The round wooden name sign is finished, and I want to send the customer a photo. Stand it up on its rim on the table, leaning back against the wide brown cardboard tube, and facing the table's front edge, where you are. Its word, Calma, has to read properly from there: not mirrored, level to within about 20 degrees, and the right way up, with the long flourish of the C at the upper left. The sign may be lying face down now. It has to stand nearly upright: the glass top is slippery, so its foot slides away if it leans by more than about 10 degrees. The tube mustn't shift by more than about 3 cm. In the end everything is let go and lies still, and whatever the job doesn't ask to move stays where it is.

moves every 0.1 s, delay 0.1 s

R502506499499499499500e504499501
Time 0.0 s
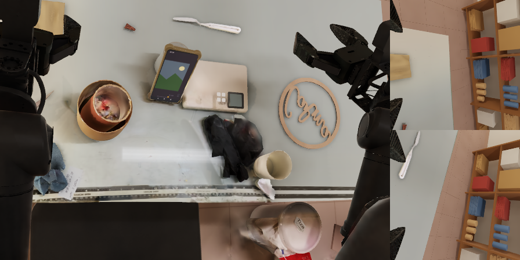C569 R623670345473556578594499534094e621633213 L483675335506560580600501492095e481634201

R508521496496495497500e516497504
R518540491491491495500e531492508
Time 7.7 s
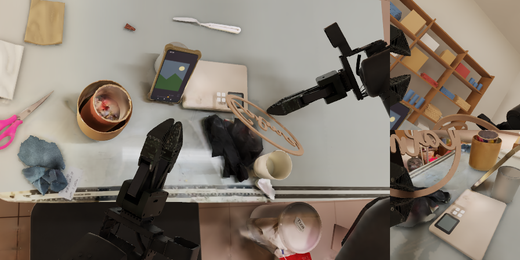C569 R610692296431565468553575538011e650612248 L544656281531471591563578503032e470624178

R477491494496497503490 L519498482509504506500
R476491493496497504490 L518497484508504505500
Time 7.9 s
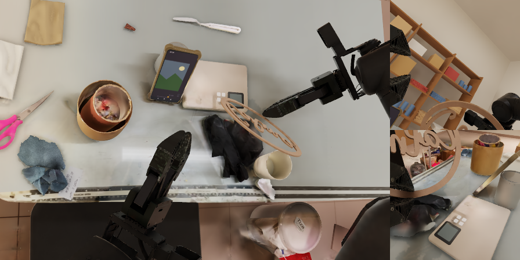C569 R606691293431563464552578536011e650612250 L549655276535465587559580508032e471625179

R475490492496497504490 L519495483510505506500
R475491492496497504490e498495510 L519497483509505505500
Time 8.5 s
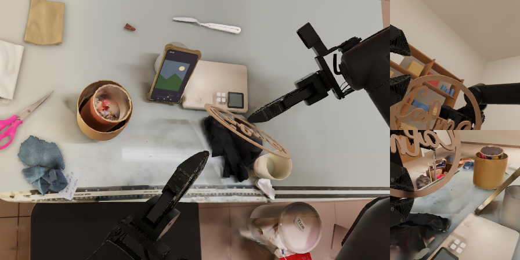C569 R595688289429556457547583531011e648611253 L557653268545455577553583517032e472627181

R489494498 L507498493504502502500
R491495499499499501490e501494507 L506499495503501502500
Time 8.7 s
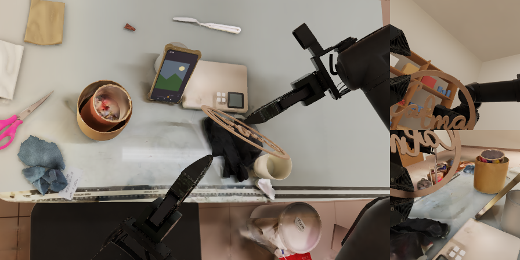C569 R593687288429554455545584529011e647611254 L558652266547453575552583519032e473627182

R492495500e502493507 L506498495503501501500
R496496501500499501490 L506498495503501501500
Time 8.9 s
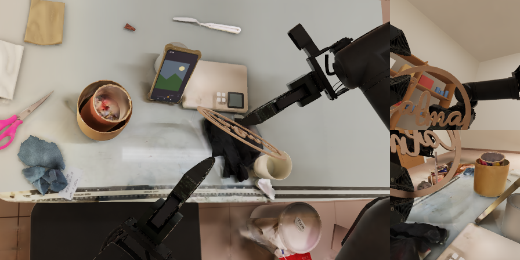C569 R591687287429553454545585528011e647611254 L559652265548452574551583521032e473627182

R494495501 L506499495503501502500
R493495500499499502490 L505499496503501501500
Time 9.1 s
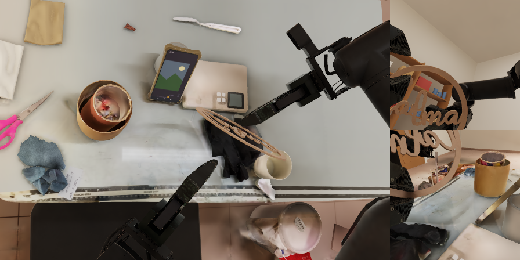C569 R590686286429552453545585528011e647610255 L561652264549451572550584522032e474628182

R495496501 L503499498
R498497503
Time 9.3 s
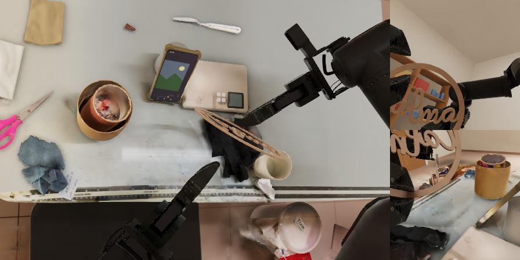C569 R589686286429551452544586527011e647610255 L561652263550450571550583523032e474628182

R499497504
R499497503
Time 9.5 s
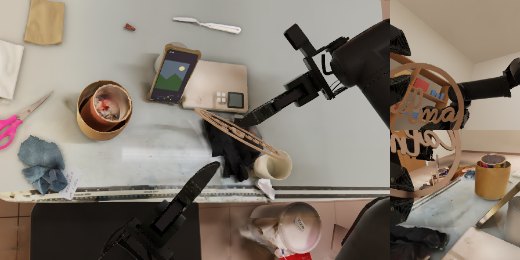C569 R589686286429551452544586527011e646610256 L561652263550450571550583523032e474628183

R499498503
R499498503
R499498502
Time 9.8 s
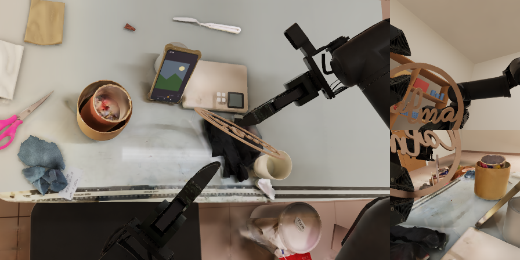C569 R589686286428551452543586527011e646610256 L562652263550450571550583523032e474628183

hold
hold
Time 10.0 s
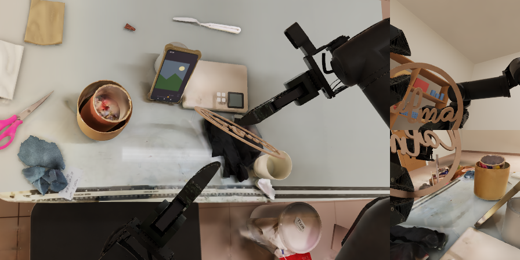C569 R589686286428551452543586527011e646610256 L562652263550450571550583523032e474628183

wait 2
L504495508
L508490516500501500500
L506490514
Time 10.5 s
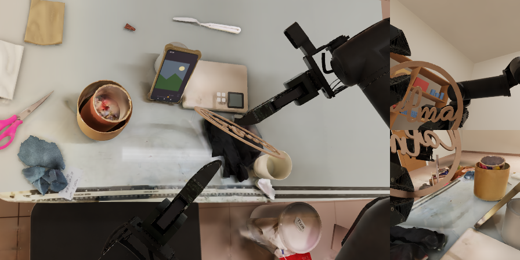C569 R589685286428551452543586527011e646610256 L563651265550450571550584523032e474628183

L505491512
L505493511
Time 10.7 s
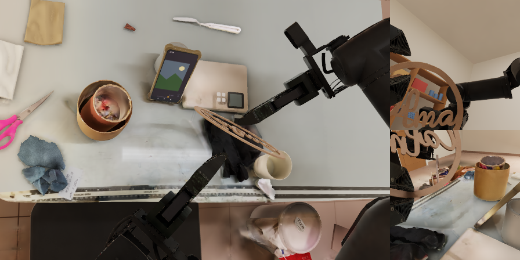C569 R589685287428551452543586527011e646610256 L564649267551450570550583523032e475629184

L505492512
L504494510
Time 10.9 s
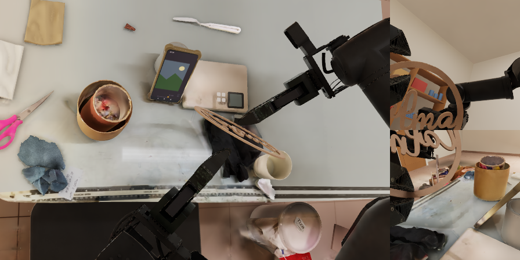C569 R589685287428551452543586527011e646610256 L565648269551450570550583523032e475629185

L502495508
L502495506
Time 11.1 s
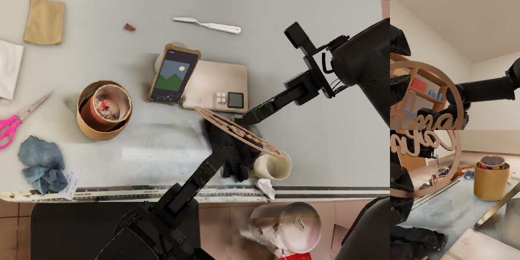C569 R589685287428551452543586528011e646610256 L566647271551450570550583523032e476629186

L502496507
L502496507
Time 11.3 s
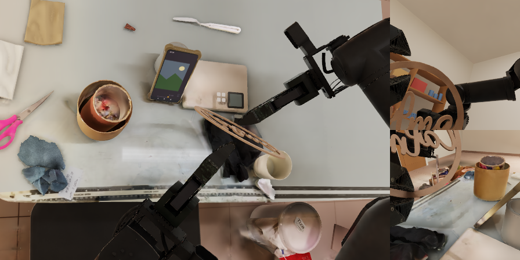C569 R589685287428551452543586528011e646610256 L567646272551450570550583523032e476630186

L501497506
L501497505
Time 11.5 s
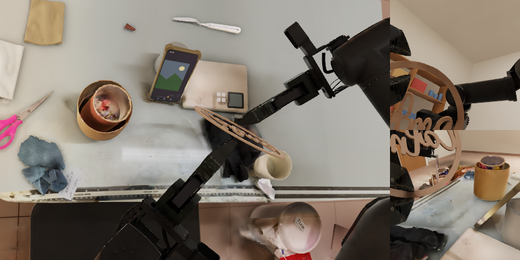C569 R589685287428551452543586528011e646610256 L568645273551450570550583523032e476630186

L500498503499500499490e496501505
L500498502499500499490e496501505
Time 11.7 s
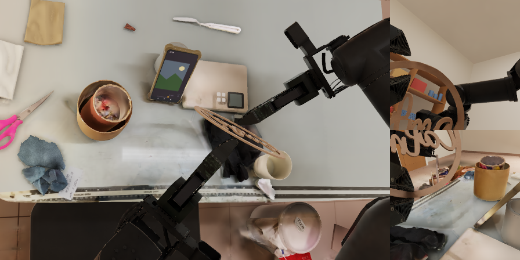C569 R589685287428551452543586528011e646610256 L568645274550450571551583523031e476630187

L501499500500501500471
L500500501500500500475
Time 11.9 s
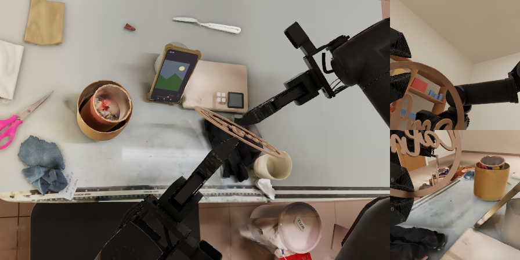C569 R589685287428551452543586528011e646610256 L568645274550450571551583522021e475630188

L499500501500500500484
L499500500500500500490
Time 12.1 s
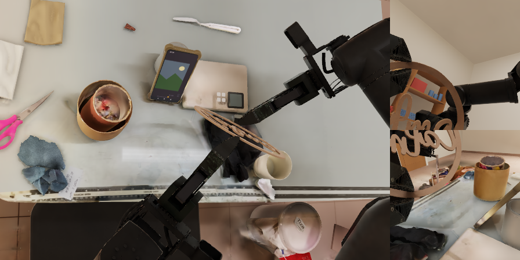C569 R589685287428551452543586528011e646610256 L568645274550450571551583522011e475630188

L499500500500500500490
L499500500500500500490
R500500500500500500521
R500500500500500500521
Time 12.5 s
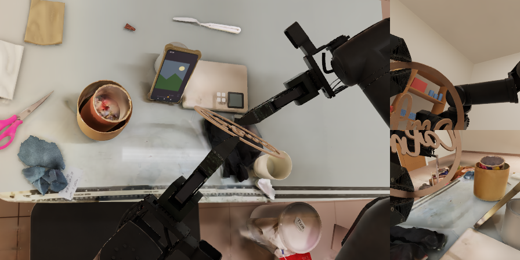C569 R589685287428551452543586528012e646610256 L568645274550450571551583522011e475630188

R500500500500500500518
R500500500500500500508
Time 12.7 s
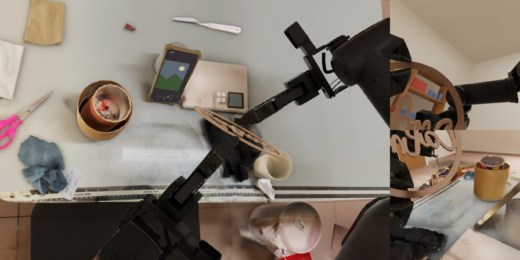C569 R589685287428551452543586528026e646610256 L568645274550450571551583522011e475630188

R502498503
R504496506e504491507
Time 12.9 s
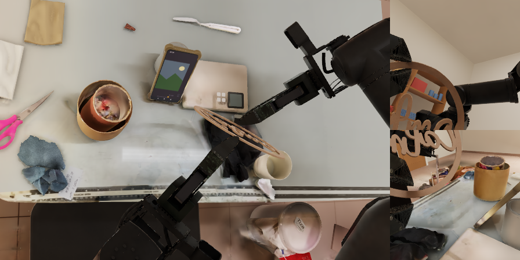C569 R589685287428551452543586528030e647610256 L568645274550450571551583522011e475630188

R512490515e505484514
R521485523
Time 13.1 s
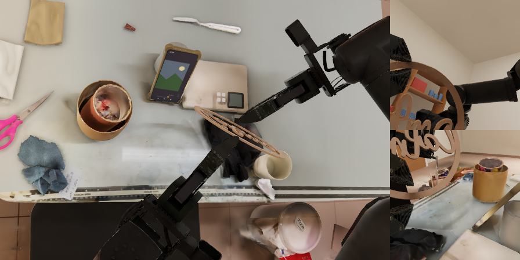C569 R589684288428550452542587527030e647608258 L568645274550450571551583522011e475630188

R516487521
R508495510 L489504496496497501490
